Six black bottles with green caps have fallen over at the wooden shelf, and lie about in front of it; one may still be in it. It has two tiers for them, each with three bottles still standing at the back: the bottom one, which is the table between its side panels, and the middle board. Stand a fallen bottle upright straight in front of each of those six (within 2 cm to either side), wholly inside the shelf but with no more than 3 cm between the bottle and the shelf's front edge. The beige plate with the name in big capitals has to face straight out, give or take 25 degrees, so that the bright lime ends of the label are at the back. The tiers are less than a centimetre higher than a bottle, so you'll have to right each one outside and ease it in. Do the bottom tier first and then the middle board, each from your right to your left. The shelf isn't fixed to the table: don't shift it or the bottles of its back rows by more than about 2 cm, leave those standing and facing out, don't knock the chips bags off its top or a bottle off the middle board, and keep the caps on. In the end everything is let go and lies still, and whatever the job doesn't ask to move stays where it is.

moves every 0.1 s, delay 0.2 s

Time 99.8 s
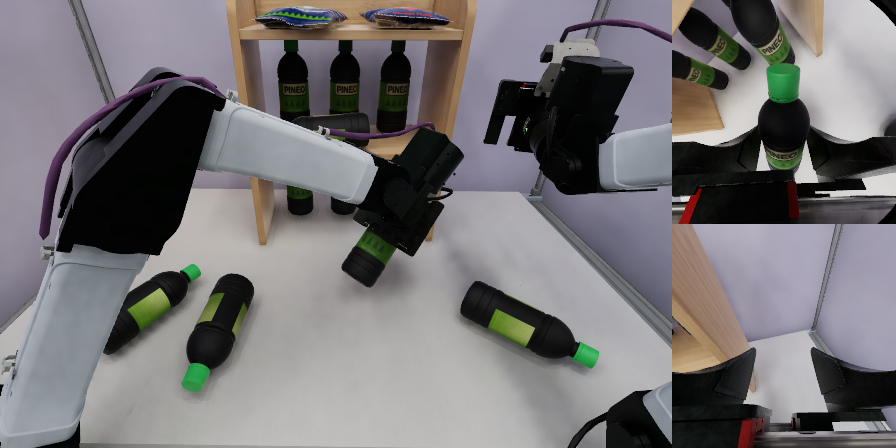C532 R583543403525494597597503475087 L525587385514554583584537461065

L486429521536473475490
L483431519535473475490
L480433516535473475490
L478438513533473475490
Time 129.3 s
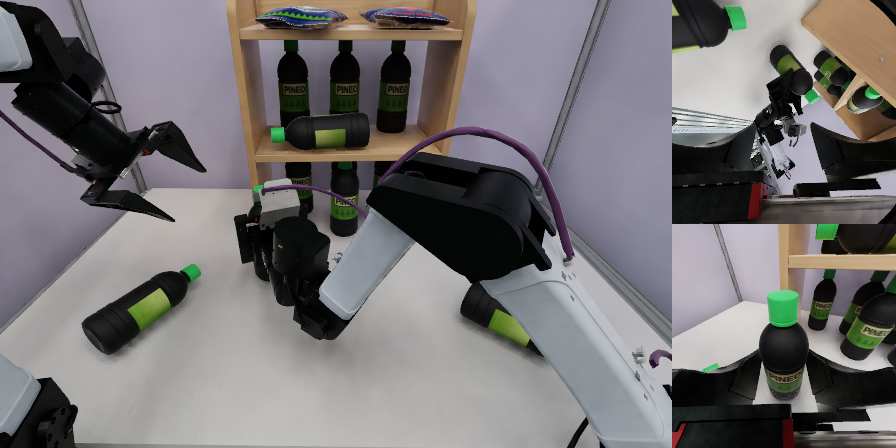C532 R466587387463486592593501538065 L442561367546583531532452582087

R501489500502501503490
R500477501504501506490
R504463503504505507490
R508448504505508507490
R509445504505509507490
R521443508503515506490
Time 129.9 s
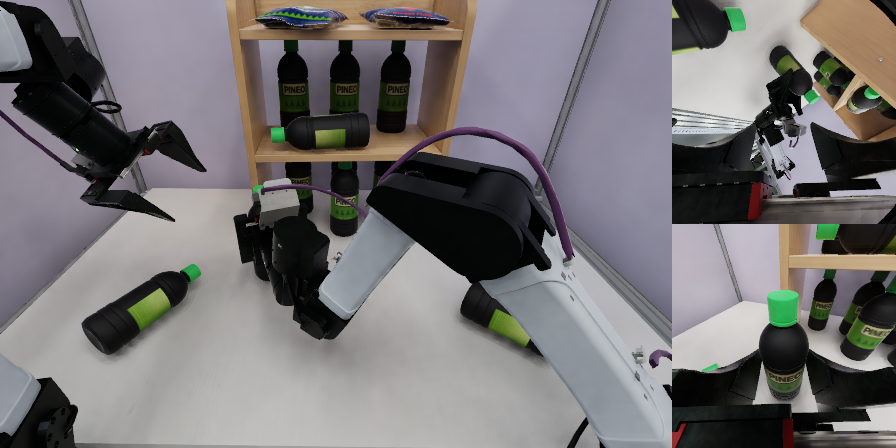C532 R466587388463486592593500538065 L442561367546583531532452581087

R530441510503520505490
R532440510503520506490
R532437509505519507490
R530434507506517509490
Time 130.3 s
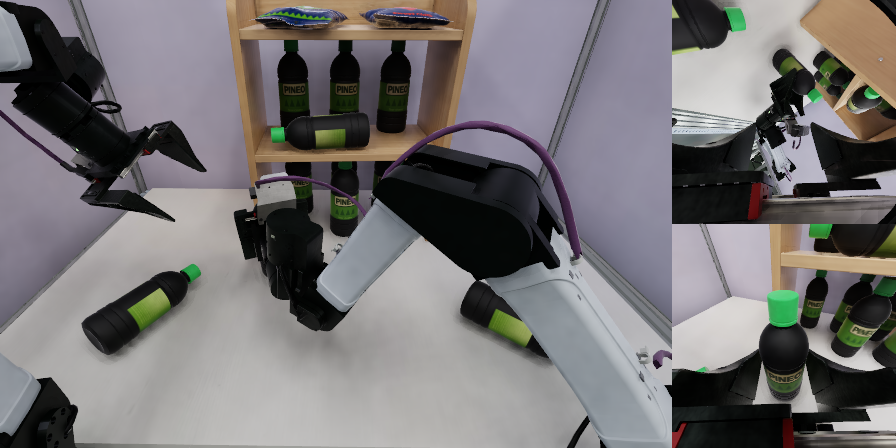C532 R469587390471491595596495529065 L442561367546583531532452581087

R527432504507515511490
R523430502507513512490
R516430500509510514490
R513429499509508515490
